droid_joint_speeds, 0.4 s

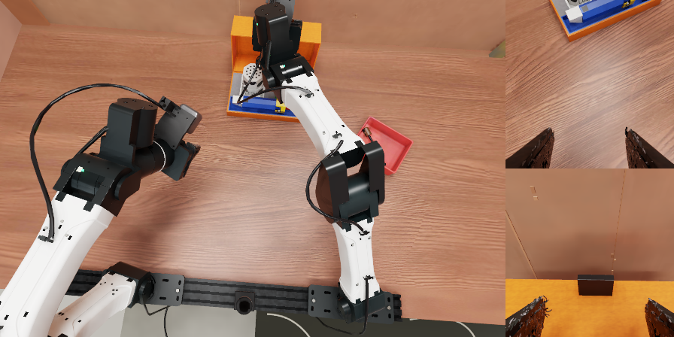R joints 26 134 119 -9 24 11, 632 -31 217, 93 -2 -37, -3 -100 -1, 64. L joints -14 68 62 -47 10 11, 296 142 219, 55 -31 -77, -49 -87 0, 45. Camera 56 -8 814, 32 2 -95, 7 -100 1

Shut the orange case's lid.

[-0.04, 0.26, 0.33, -0.03, -0.04, -0.01, 0.32, 0.00, 0.00, 0.00, 0.00, 0.00, 0.00, 0.51]
